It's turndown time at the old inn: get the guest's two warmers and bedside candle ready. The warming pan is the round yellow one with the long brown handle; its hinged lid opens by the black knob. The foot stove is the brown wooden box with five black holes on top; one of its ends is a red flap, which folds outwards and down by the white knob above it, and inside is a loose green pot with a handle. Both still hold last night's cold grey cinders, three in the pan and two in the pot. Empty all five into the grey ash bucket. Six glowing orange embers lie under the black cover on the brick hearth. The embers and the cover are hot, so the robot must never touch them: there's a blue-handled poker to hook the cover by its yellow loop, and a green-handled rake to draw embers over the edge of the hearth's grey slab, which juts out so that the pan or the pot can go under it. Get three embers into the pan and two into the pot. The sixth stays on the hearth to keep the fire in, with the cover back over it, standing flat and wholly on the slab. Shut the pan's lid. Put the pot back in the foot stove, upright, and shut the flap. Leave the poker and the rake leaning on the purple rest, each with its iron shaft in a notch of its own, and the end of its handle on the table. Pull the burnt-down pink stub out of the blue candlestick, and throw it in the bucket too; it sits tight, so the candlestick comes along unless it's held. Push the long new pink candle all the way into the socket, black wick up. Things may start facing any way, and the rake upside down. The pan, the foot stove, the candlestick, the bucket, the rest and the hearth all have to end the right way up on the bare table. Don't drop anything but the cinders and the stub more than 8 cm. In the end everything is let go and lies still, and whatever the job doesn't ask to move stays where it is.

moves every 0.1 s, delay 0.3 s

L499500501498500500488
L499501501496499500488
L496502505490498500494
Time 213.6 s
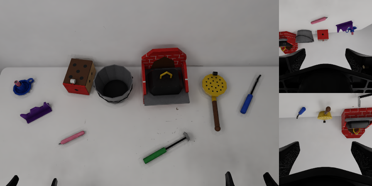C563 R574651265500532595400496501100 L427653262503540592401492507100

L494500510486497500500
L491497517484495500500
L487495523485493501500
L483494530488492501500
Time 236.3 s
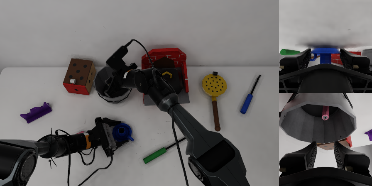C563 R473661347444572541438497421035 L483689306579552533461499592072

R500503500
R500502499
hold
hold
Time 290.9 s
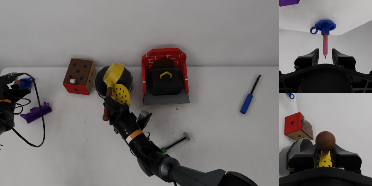C563 R473648319439504579521405521017 L379667344468550581407499464032

R492510500514495478490
R492511500514495477490
R493512500513495477490
R494513500513495477490
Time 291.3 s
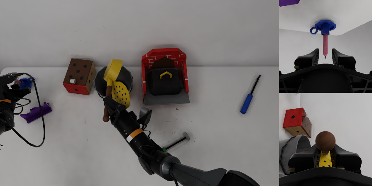C563 R473648320437505577502400507017 L379667344468550581407499464032

R501515498512495477490
R507517496511495477490
R517521492509496475490
R525522489508496475490
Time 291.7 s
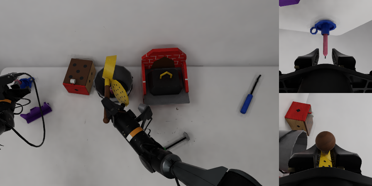C563 R472650320434508575478403492017 L379667344468550581407499464032

R530520487508496475490
R532518487508496475490
R534515487508496475490
R535514486508496475490
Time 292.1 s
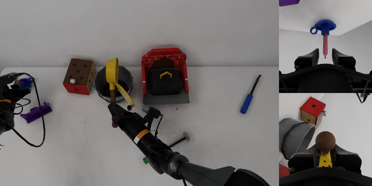C563 R480656317434518573454413481017 L379667344468550581407499464032

R536513486509495475490
R537512486509495476490
R538510486509495476490
R539508487509495476490
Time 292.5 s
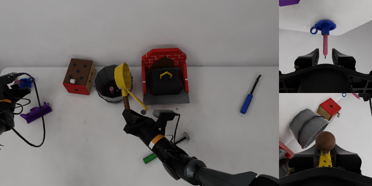C563 R491659313437527573436428472017 L379667344468550581407499464032

R540507487509495476490
R540507487509495476490
R540506486509496477490
R540506486509496477490
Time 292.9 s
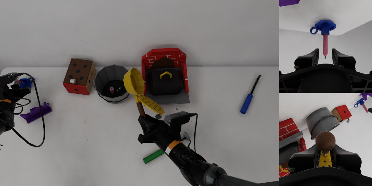C563 R505660309442535573421454459017 L379667344468550581407499464032

R541507486508496477490
R541508487508496476490
R541510486507496476490
R541512485506496476490
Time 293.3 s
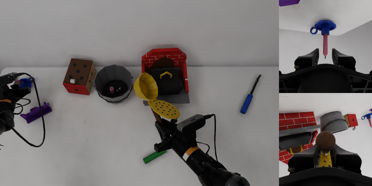C563 R519660304448540575415481451017 L379667344468550581407499464032

R541516485504497476490
R540520485502497476490
R538524485500497477490
R537528484498497477490
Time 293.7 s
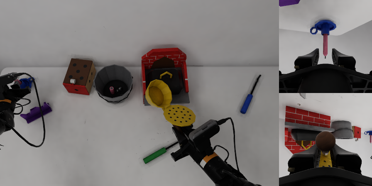C563 R533661300455545577416509446017 L379667344468550581407499464032

R533531485496497479490
R528530486494497482490
R521527489494498487490
R517527490492499490490
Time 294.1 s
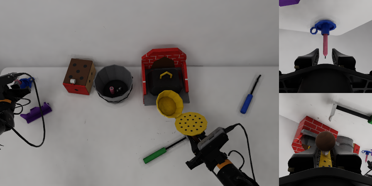C563 R545668296465554577424532443017 L379667344468550581407499464032

R514526491492499493490
R511524491492500495490
R509523491492500496490
R507521492492501497490
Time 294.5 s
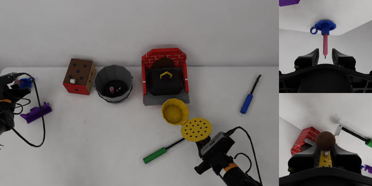C563 R551672294470560575432541440017 L379667344468550581407499464032

R507519492492501497490
R506517493493501498490
R506517493493502498490
R506518493493502499490
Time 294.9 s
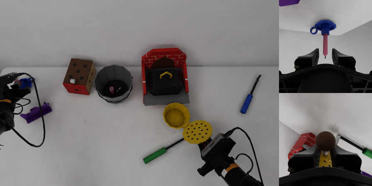C563 R553676293472563573435543438017 L379667344468550581407499464032

R506518493493502499490
R505515493493502500490
R503512494494502501490
R502511494494502501490
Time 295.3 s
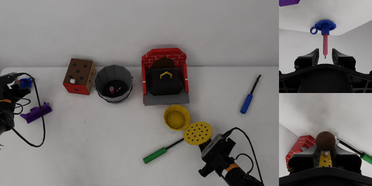C563 R554678293474565571437544436017 L379667344468550581407499464032

R501511494494502501490
R501511494494503502490
R501509495495503502490
R501506496497502501490
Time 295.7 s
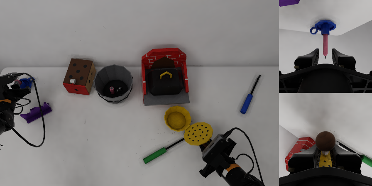C563 R555678292474566570438544436017 L379667344468550581407499464032

R500504497
R500502498
hold
hold
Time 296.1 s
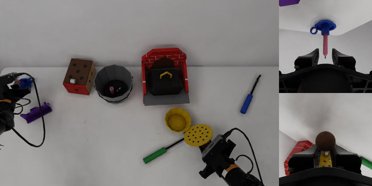C563 R555681291475568568436541435017 L379667344468550581407499464032

hold
R499500504
R499501508500499500490
R499502516500498500490
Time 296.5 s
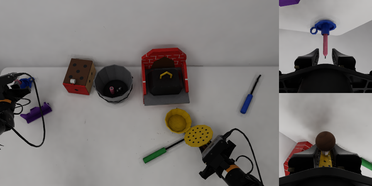C563 R555681291475569568435541435017 L379667344468550581407499464032

R498501521501497500490
R498500522501497500490
R499500519501497500490
R500499513
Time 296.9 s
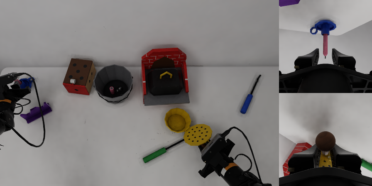C563 R555682294474570567436540434017 L379667344468550581407499464032

R500500511
R501502511
R501502512501498500490
R501502512
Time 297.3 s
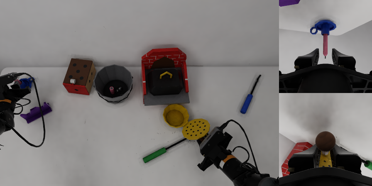C563 R554683298473569567437540433017 L379667344468550581407499464032

R500501510
R500502508
R500502506
R501502504
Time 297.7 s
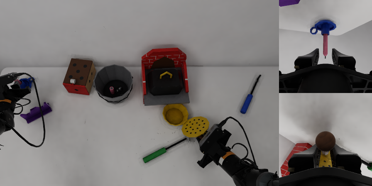C563 R554684300472569566438540432017 L379667344468550581407499464032

R501501503
R502501502
R502501502
R502501502500499499520
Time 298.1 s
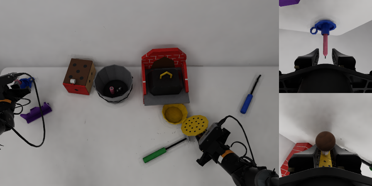C563 R554684301471569567438540433017 L379667344468550581407499464032

R501501502500499499520
R501501501500499499515
R500502498
R500502498
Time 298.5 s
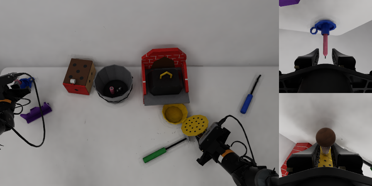C563 R554684302471568567438540433034 L379667344468550581407499464032

R500502498
R500502498
R500502498
R500502498
